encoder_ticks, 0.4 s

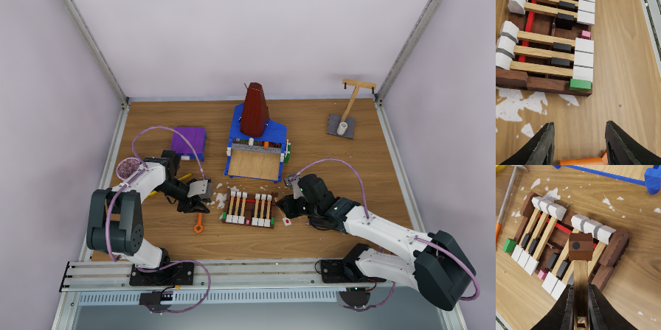R joints 41 63 28 -12 -12 31, 202 -82 96, 37 59 -72, 36 -80 -48, 9. L joints -6 90 50 -59 45 86, 204 165 85, -18 -69 -70, -98 5 20, 36. Camera -146 26 968, 50 0 -87, -1 -100 -1
2515,2766,2367,1914,1909,2396,9,1982,3072,2621,1372,2558,3030,36

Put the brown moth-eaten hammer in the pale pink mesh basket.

2413,2725,2294,1986,1671,2272,0,1861,3180,2748,1350,2635,2868,36
